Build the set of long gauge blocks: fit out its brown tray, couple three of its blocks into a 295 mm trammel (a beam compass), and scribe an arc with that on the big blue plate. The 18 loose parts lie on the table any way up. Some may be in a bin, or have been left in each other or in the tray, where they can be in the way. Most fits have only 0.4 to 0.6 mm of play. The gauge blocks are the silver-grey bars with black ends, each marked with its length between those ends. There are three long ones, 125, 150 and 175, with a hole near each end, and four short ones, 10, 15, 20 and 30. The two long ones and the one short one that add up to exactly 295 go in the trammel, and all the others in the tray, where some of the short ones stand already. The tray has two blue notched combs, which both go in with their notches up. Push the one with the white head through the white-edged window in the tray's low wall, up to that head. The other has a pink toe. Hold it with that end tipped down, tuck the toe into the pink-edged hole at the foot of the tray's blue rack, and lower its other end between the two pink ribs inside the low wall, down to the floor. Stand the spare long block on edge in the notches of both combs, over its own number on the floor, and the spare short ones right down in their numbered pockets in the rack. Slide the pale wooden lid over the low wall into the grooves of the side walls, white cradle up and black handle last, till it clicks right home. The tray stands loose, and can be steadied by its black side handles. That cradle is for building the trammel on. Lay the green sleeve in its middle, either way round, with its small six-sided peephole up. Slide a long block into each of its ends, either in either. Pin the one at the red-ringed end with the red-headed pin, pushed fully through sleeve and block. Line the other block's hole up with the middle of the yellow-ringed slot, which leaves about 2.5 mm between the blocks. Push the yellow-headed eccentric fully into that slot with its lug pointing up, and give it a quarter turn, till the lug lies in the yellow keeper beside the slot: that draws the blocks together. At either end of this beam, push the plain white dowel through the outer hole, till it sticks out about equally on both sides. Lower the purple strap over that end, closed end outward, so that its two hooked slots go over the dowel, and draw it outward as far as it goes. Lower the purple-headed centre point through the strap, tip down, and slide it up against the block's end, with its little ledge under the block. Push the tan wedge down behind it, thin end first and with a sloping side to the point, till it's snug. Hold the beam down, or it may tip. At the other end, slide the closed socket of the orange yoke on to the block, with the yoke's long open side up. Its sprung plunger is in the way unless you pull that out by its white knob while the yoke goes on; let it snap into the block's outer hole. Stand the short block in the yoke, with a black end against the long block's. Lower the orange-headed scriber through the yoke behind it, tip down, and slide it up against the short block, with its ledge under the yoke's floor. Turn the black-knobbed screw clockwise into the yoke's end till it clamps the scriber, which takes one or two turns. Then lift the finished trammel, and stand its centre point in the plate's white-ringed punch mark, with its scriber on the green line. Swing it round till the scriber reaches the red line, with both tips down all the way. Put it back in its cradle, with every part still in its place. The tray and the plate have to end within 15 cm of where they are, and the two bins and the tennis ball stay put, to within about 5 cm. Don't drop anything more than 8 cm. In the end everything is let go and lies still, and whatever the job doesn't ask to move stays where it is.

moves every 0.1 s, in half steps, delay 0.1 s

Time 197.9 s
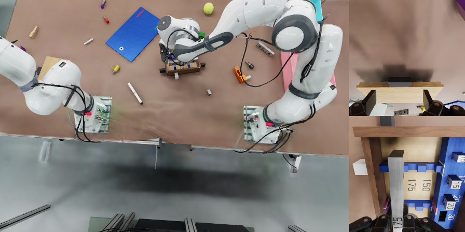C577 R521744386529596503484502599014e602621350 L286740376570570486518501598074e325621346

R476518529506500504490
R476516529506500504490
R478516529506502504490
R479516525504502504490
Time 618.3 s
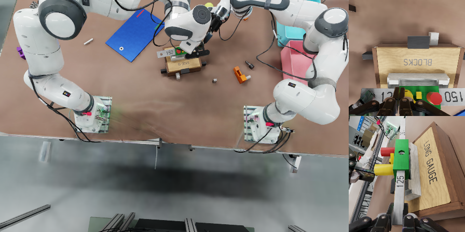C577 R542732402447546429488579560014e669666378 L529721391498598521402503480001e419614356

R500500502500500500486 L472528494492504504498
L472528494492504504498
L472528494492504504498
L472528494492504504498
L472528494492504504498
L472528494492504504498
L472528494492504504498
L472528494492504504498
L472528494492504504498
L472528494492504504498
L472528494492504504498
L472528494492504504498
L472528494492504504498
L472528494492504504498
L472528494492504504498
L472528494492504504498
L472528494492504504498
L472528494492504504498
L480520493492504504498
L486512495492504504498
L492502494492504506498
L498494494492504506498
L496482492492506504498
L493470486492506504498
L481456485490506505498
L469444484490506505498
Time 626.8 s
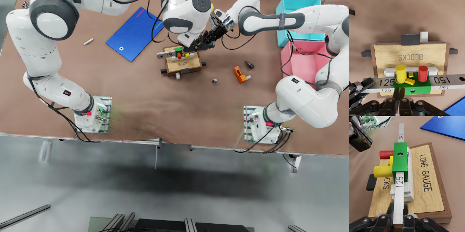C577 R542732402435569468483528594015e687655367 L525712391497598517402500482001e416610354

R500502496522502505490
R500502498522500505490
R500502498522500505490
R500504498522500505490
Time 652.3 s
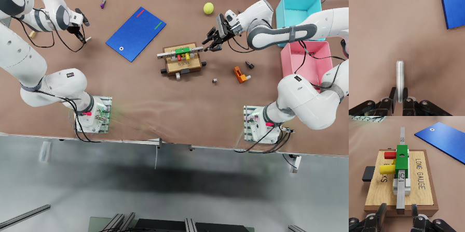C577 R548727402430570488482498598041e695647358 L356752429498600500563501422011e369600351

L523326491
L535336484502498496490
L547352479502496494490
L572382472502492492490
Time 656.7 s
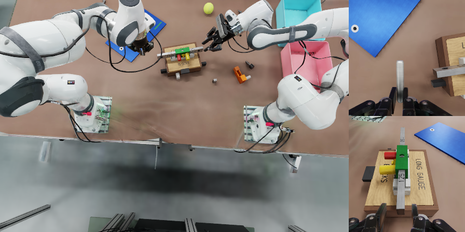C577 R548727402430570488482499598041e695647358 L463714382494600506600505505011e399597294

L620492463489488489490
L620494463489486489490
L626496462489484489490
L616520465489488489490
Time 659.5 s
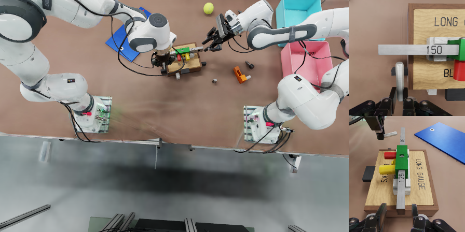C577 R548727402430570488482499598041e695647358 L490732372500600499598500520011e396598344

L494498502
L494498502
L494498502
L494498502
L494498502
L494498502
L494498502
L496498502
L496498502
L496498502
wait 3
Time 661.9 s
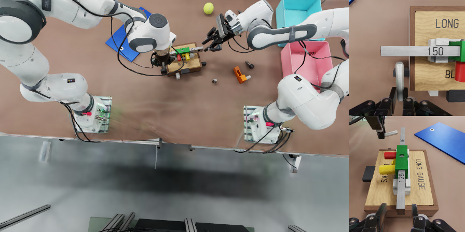C577 R548727402430570488482499598041e695647358 L489732372499600500598501521011e396598344

L506498494459504490490
L513498489453506487490
L521496487449506485490
L527494484457506485490
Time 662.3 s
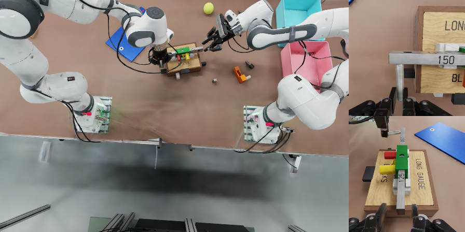C577 R548727402430570488482499598041e695647358 L486732374499599490598503521011e393599348

L529494484467504486490
L529492484477504489490
L525492484483504491490
L521490487486506493490
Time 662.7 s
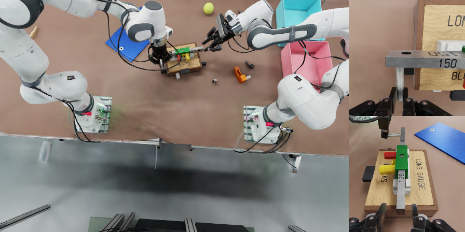C577 R548727402430570488482498598041e695647358 L487733373503598479598502521011e390602355

L519490489488506493490
L517492491490504495490
L512496493492502494490
L508500496494500496490
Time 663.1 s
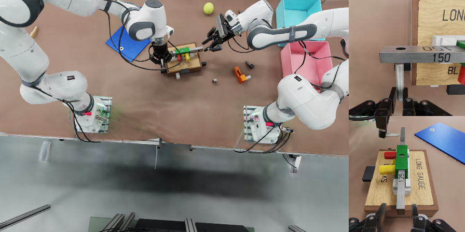C577 R548727402430570488482498598041e695647358 L489731372504597476598501519011e390603357

L502502496
hold
L496502502
L496500504
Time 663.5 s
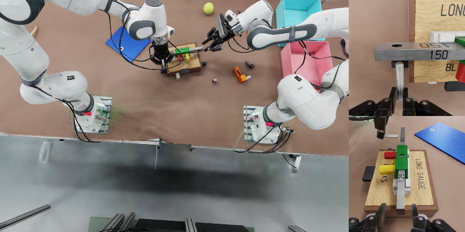C577 R548727402430570488482498598041e695647358 L490732371506596473598500519011e389604359

L496500502
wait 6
L496500502
L496500502
L496500502
L496500502
L496500502
hold
hold
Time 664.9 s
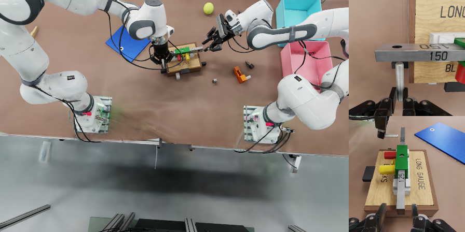C577 R548727402430570488482498598041e695647358 L490731372505596474598500519011e389604359

hold
hold
hold
hold
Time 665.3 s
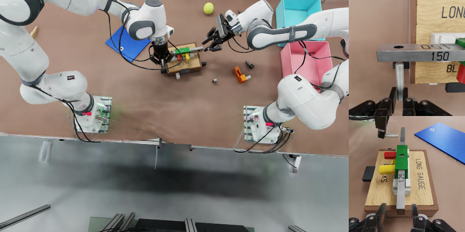C577 R548727402430570488482498598041e695647358 L489731372505596474598500519011e389604358

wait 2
L502500504
L500500506
L501500510
L501500512
L501500510
L502500508
L502500506
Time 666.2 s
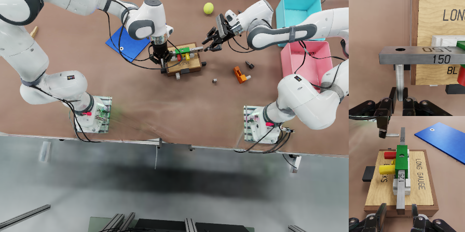C577 R548727402430570488482498598041e695647358 L489731373505596474598500520011e389604358

L502500506
L502500506
L502500506
L502500506
L504500504
L504500504
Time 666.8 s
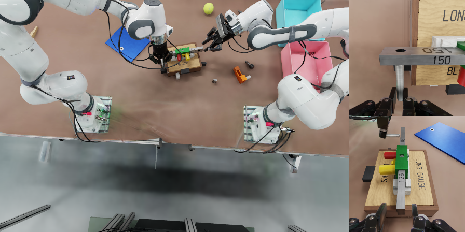C577 R548727402430570488482498598041e695647358 L489732373505596474598500520011e389604358

L504500502
L504500500
hold
L504502498
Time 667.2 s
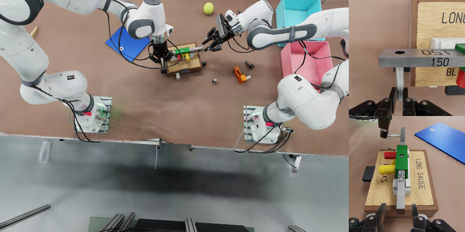C577 R548727402430570488482498598041e695647358 L489731374505597474598500520011e389604358

L502502498
hold
hold
hold
hold
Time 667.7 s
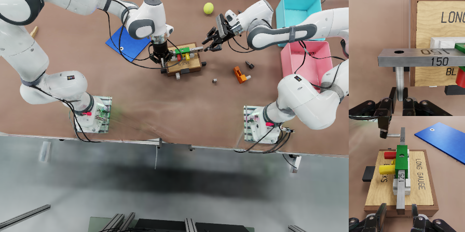C577 R548727402430570488482498598041e695647358 L489731373505597474598500519011e389604358

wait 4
L502500500
L500500504
L500500506
L500500508
L499500510
L499500510
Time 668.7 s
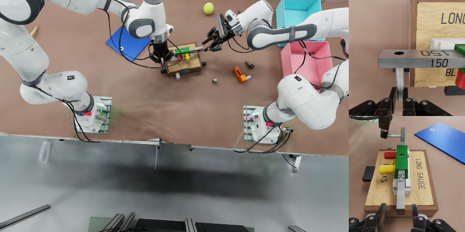C577 R548727402430570488482498598041e695647358 L489731374505596474598500520011e389604359

L499500510
L499502510
L498502508
L500500508
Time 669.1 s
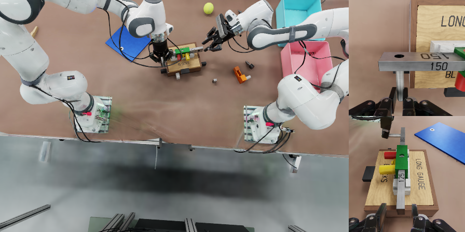C577 R548727402430570488482498598041e695647358 L489731375505596473598500520011e389605359

L500500504
hold
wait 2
L498500506500502500490
L498500508
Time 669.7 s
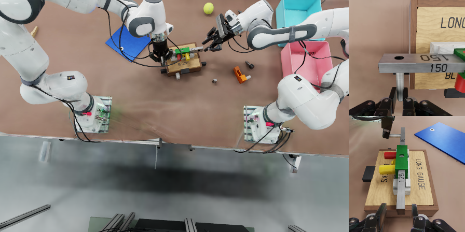C577 R548727402430570488482498598041e695647358 L489731376505596474598500520011e389605360

L499500510
L499500510
L499500510498500500490
L497500510
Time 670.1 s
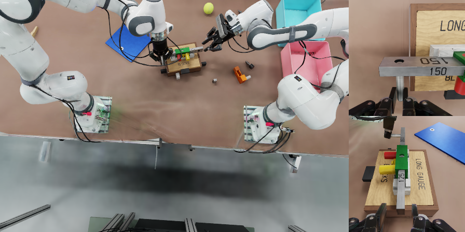C577 R548727402430570488482498598041e695647358 L488731377505596474598500519011e389605360

L498500506
hold
hold
hold
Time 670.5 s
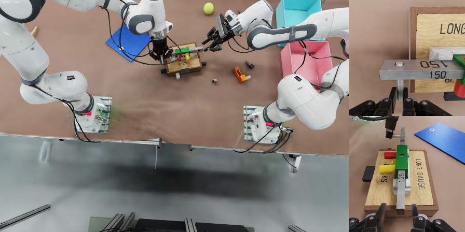C577 R548727402430570488482498598041e695647358 L488731378505596473598500519011e388606361

hold
L498500508
L497500514
L495500520
L495500522
L497500518
L497500516
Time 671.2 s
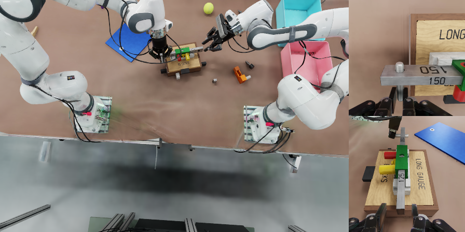C577 R548727402430570488482498598041e695647358 L488731381505596473598500519011e388606362

L497500514
L497500512
L497500512
L498500508
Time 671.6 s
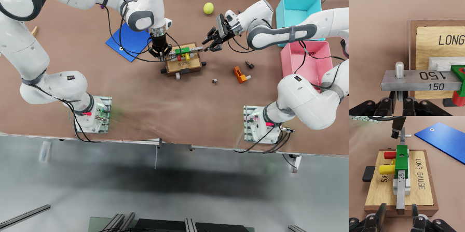C577 R548727402430570488482498598041e695647358 L487731383505596473598500519011e388607363

L498500506
hold
hold
hold
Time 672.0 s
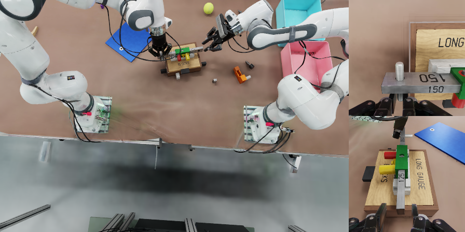C577 R548727402430570488482498598041e695647358 L487731384505596473598500519011e388607363

hold
L500500500500502500514
L500500500500502500514
L500500500500500500514
L500500500500500500505
